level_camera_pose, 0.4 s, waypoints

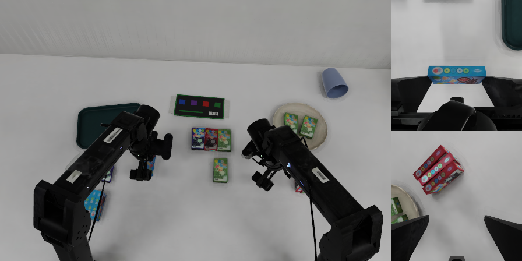R 269 809 305, 36 93 10, -65 33 -69, 87. L -142 827 333, 5 100 1, 7 -2 100, 81. Camera 883, 1 88 48, 100 -1 0
R567702326536593510435533431087 L464707333505600501507498600081

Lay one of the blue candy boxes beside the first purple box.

R582703322561579501470524408088 L484709354553585498505499600076
